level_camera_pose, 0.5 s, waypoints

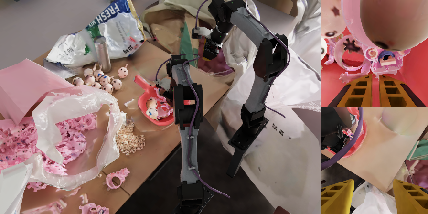R 189 902 968, -40 92 -1, 16 8 98, 57. L 59 1088 842, -7 100 3, 68 3 74, 5. Camera 1137, 0 80 60, 100 0 0
R547725492460592499516508598057 L515772461493600503568503574005

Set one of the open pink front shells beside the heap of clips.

L514769465490599509567500575000
